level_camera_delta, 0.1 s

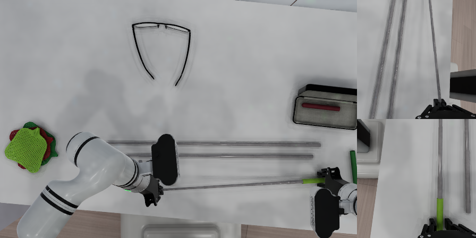R 348 844 -200, -3 100 0, -3 0 100, 25. L -68 800 -218, 25 87 -42, 8 -45 -89, 4. Camera 860, -2 100 -5, 100 2 0

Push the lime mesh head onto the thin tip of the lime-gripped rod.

R500500500500500500503 L500500500500500500496
